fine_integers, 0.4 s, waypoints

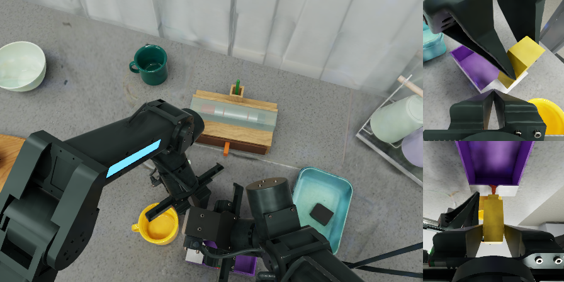R 298 45 128, -2 73 -68, -100 -4 -1, 32. L 332 50 67, -46 -46 -76, -77 64 7, 0. Camera 210 0 780, 38 9 -92, 24 -97 0
29826,4496,12760,-17746,17004,7631,3200,33249,5013,6667,10681,-22123,3061,0

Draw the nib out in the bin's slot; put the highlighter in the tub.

30127,4922,15448,-17631,16721,7630,0,33239,5293,5771,10630,-22395,2807,0
